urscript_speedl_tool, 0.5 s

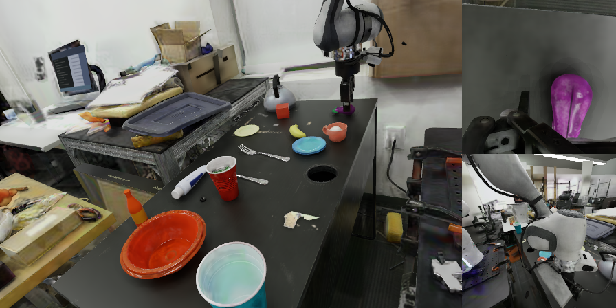R 329 401 929, 1 100 -1, -46 0 -89, 78. Camera 433, -11 47 88, 97 23 0

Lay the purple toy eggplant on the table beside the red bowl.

speedl(in_tool([-0.001, -0.001, 0.026, 0.00, 0.00, 0.00]), a=5)
rq_move(29)
